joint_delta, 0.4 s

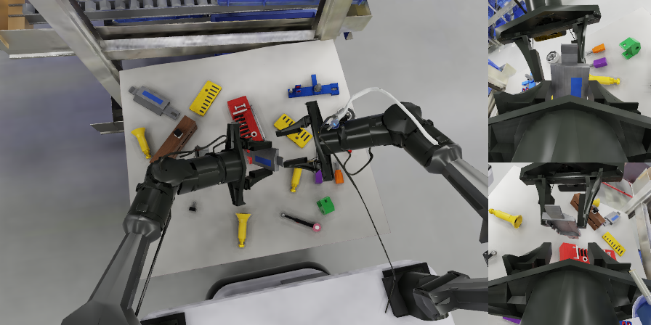R joints 10 100 -68 67 58 50, 347 -46 131, 15 83 -54, 93 7 37, 54. L joints -20 99 -66 -73 51 -43, 330 3 139, 17 -85 -50, -86 11 -49, 45. Camera 161 84 750, 27 -6 -96, -19 -98 1

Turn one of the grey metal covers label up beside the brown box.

R447395550370509407499 L517465509615507612455
